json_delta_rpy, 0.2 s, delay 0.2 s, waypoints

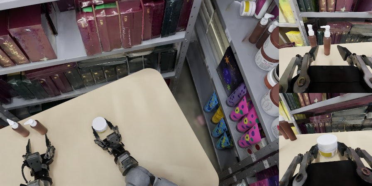R 482 92 26, 87 45 -21, 45 -89 0, 60. L 432 327 104, 95 17 -25, 17 -98 0, 64. Camera 109 -29 1181, 39 -5 -92, -14 -99 0

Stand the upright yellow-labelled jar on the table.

{"right": {"position": {"x": 0.3, "y": -0.1, "z": 0.5}, "rotation": {"roll": 0.1, "pitch": -0.3, "yaw": 0.0}, "grip": 1.00}, "left": {"position": {"x": 0.0, "y": -0.3, "z": -0.2}, "rotation": {"roll": 0.2, "pitch": 0.1, "yaw": -0.2}}}
